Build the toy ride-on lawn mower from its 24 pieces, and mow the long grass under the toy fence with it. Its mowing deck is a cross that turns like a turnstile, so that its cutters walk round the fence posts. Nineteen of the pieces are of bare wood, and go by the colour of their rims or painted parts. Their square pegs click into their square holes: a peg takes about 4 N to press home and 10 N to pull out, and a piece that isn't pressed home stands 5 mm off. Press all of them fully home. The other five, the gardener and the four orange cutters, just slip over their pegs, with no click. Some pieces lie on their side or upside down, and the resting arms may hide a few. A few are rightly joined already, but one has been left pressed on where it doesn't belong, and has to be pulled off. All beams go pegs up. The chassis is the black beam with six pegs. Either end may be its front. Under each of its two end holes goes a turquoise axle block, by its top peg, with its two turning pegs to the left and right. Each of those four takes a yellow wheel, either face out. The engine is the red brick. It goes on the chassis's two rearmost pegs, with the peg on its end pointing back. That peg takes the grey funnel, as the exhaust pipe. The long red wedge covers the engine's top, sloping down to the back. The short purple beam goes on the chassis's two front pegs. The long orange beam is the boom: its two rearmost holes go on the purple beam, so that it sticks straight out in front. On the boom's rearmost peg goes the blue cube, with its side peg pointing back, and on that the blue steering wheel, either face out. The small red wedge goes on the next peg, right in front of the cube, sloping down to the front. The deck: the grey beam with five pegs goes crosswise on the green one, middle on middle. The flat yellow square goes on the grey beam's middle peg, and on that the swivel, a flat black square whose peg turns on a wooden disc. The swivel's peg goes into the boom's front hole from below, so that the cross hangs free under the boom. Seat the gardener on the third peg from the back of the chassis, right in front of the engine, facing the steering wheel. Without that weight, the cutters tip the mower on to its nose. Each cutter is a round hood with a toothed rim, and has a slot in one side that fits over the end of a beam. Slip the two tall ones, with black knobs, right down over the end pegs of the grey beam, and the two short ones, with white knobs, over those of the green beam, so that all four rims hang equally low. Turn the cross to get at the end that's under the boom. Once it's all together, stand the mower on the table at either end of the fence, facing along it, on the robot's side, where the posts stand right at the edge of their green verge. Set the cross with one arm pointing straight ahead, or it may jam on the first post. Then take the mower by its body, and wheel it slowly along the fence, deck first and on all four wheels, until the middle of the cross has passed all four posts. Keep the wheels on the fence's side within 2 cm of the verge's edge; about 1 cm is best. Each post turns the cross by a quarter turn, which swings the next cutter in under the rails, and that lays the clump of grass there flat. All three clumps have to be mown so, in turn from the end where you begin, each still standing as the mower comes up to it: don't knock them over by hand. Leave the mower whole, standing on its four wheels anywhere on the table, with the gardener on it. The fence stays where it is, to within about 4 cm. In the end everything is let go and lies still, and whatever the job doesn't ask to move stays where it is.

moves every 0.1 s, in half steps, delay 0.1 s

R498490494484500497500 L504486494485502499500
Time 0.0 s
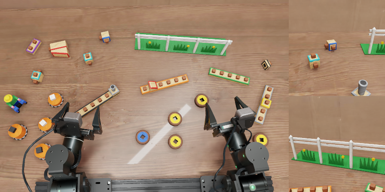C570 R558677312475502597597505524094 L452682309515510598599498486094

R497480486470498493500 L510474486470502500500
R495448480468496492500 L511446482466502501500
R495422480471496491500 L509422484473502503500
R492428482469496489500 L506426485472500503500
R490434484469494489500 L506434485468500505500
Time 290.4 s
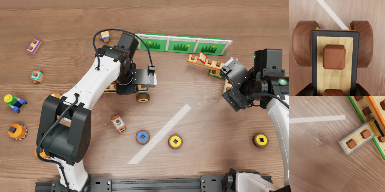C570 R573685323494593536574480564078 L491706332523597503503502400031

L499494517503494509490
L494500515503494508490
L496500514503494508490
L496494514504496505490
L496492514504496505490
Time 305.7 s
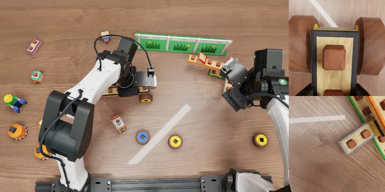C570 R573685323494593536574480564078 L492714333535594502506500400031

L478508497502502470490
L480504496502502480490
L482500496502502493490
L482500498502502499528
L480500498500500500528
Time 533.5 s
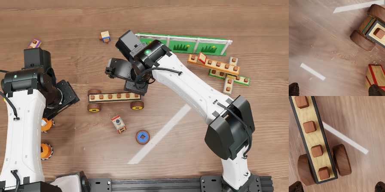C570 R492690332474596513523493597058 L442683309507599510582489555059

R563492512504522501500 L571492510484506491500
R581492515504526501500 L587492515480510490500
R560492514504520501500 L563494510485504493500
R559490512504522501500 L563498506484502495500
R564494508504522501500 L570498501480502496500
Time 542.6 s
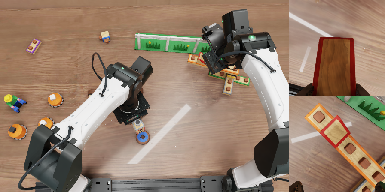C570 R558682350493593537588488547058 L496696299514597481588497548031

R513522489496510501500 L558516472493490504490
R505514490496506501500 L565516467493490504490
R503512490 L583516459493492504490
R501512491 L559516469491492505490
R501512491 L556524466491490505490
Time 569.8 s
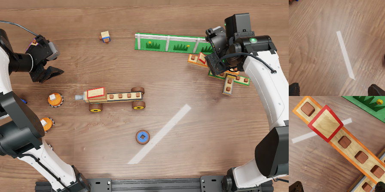C570 R560685348494593535590489543058 L423689349556575534550502413058

L427516540496472499500
L420514544497470499500
L405514551497466499500
L423518535495474498500
L425518534497474497500
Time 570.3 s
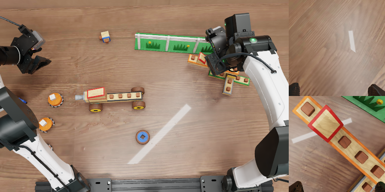C570 R560685348494593535590489543058 L411689357550576543564502423058

L418516538499472498500
L405514543499468498500
L421518529497474497500
L420520527496474495500
L415522529498472494500
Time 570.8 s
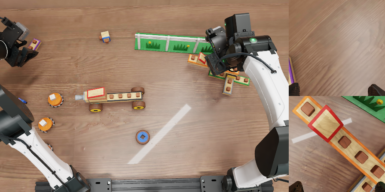C570 R560685348494593535590489543058 L399689364543575551574503433058

L402524533498468494500
L422526520496474495500
L431548515496472493500
L436566516498470494500
L433580514499468492500
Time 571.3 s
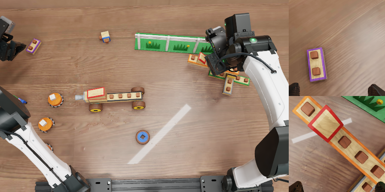C570 R560685348494593535590489543058 L385690372533572561584508446058

L454578495489474487500
L471572489489478487500
L481574494492484490500
L488576489492486490500
L489556491496488493500
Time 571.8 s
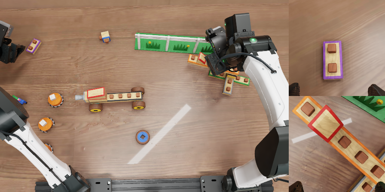C570 R560685348494593535590489543058 L381702373530571564589503455058

L489542491496490495500
L490528495497492497500
L489520499499492498500
L492520503499494498500
L494522502
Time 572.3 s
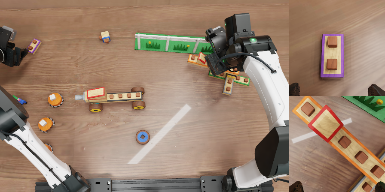C570 R560685348494593535590489543058 L381707373529570565591501459058

L493522504
L492524501
L494524500
L495526498
L495526498
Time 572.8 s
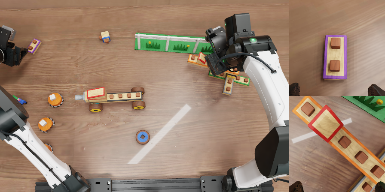C570 R560685348494593535590489543058 L380707374528570566592501460058

L495526498
L495526498
L497526497
L497526497
L499522496
L499516496
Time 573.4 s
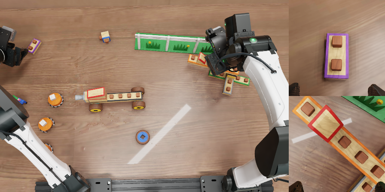C570 R560685348494593535590489543058 L380709374527571565592501461058

L499506498
hold
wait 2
L507518521
L517536538
L519536538
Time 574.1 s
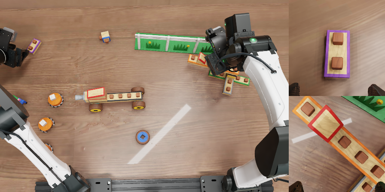C570 R560685348494593535590489543058 L380713375527571565592500461058

L523528543
L514508546504500505500
L505498545506500506500
L503498539506500506500
L503496535506500504500
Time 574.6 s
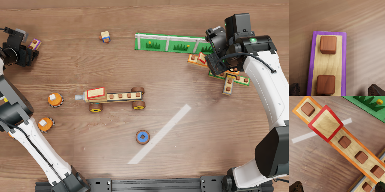C570 R560685348494593535590489543058 L384722381528572563592498461058

L503494533506500504500
L503490533506500504500
L506494530506500504500
L506494523504502505500
L504496518
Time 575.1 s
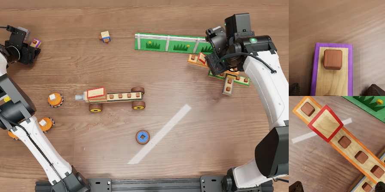C570 R560685348494593535590489543058 L385723384527571565592499462058

L503494516
L499494509501500502500
L495494504
L494494500
L494494500501498502494
L494494502501498502494
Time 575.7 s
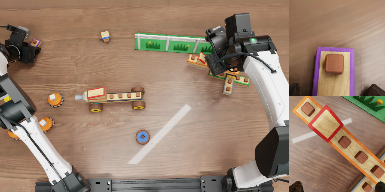C570 R560685348494593535590489543058 L384723384527571565592499462055

L496494501
L496494501
L496494501
L497494503
L496494501501500502494
L496494501501500502494
L496494501
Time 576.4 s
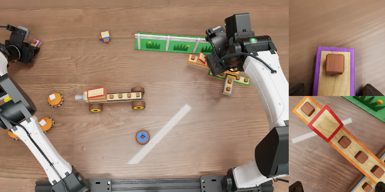C570 R560685348494593535590489543058 L384723384527571565593499462047

L499494503
L499494503
L496494501
L496494501501500502494
L499494503501500502494
L499494503
L498494501
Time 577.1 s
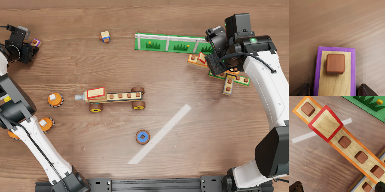C570 R560685348494593535590489543058 L384723384527571565593499462041

L498494501
L499494503
L499494503501500502460
L499494503503500501460
L501494502502502499470
L501496502502502499470
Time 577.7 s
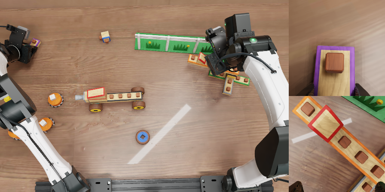C570 R560685348494593535590489543058 L384723384526572565593500463031

L501494502502502499470
L503496503
L503496503
L503496501
hold
hold
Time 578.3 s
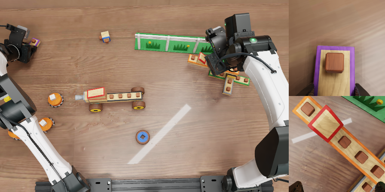C570 R560685348494593535590489543058 L384722384526572565593500462031

hold
L499476504504500501490
L497452510508500504490
L497436510508500504490
L496420508508500504490
L523424492505506502490
L550430479503514501490
L548442479503514501490
L562462472501518502490
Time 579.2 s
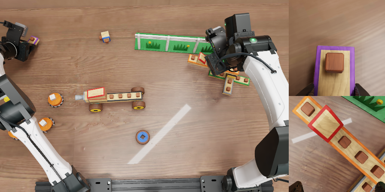C570 R560685348494593535590489543058 L386714382528572564591501459031

L578482461498522501490
L586488454498524501490
L588482453501528502490
L586476454505528502490
L581476453505528502490
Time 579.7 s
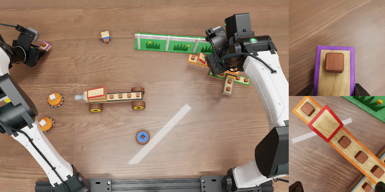C570 R560685348494593535590489543058 L401714374537574556585498447031

L582480449505528502490
L583482446505528502490
L583486444505528502490
L581484445507528502490
L580486443506528500490
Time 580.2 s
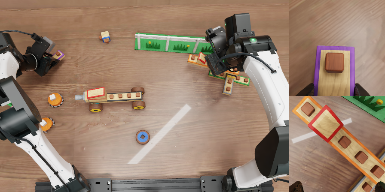C570 R560685348494593535590489543058 L416713363546574549575498434031

L577486442506528500490
L579490439506528500490
L576494438506528498490
L570496440506526498490
L556496453506520498490
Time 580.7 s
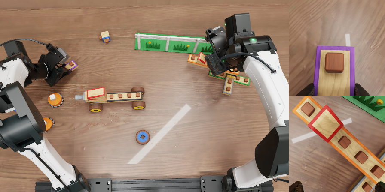C570 R560685348494593535590489543058 L429713352554573542563499422031

L546504461504516499490
L538512468504514499490
L534516469503512497490
L531514473503510497490
L525508479503506497490
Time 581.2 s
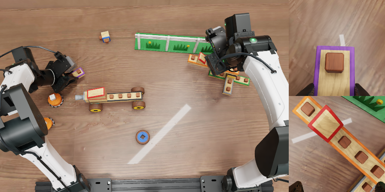C570 R560685348494593535590489543058 L434716348557573538557499418031

L522508484
L518510485
L518512485
L518516485
L518520485
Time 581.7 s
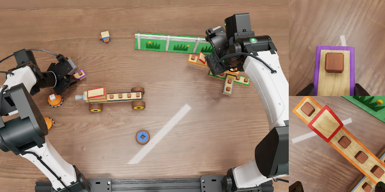C570 R560685348494593535590489543058 L434718348557572540556502417031

L518518483
L519518481494502496490
L519518481494504496490
L519518481494502496490
L519518481494502496490
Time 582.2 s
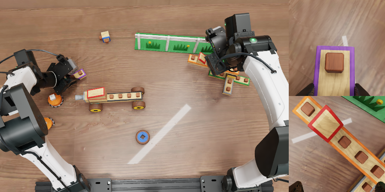C570 R560685348494593535590489543058 L434718348556572540556503417031

L519518481494502496490
L514512487
L508506493
L503504497
hold
